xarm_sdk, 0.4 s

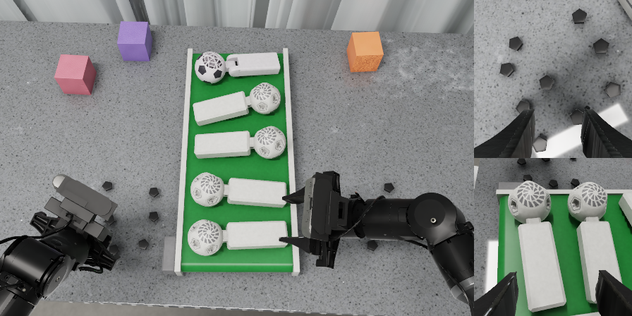R 224 -73 139, 17 75 -64, 99 -10 14, 59. L 207 251 102, 45 -8 -89, -44 -89 -14, 39. Camera -1 0 850, 42 2 -91, 3 -100 -1
right.set_servo_cartesian([224.1, -73.0, 139.3, 167.8, -49.3, 93.5])
right.set_gripper_position(504)
left.set_servo_cartesian([206.8, 251.0, 102.4, -171.1, -25.9, -30.3])
left.set_gripper_position(328)

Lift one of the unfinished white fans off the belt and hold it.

right.set_servo_cartesian([223.2, -50.1, 103.8, 165.8, -50.3, 103.9])
right.set_gripper_position(492)
left.set_servo_cartesian([240.2, 253.8, 72.0, -172.4, -12.7, -42.7])
left.set_gripper_position(313)
